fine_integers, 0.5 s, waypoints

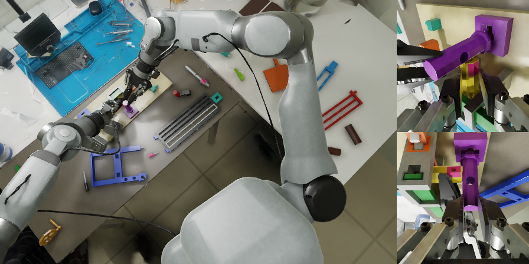R 536 31 98, -15 69 -71, -98 -21 0, 18. L 564 48 64, 40 -62 -67, -14 69 -71, 18. Camera 98 34 1074, 22 -14 -96, -55 -84 0
53627,3069,9795,-19691,15979,8108,1780,56355,4767,6352,-4036,25789,-10527,1842

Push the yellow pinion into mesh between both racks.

53533,3072,8834,-19758,15957,8122,0,56301,4790,6290,-3937,25793,-10668,0
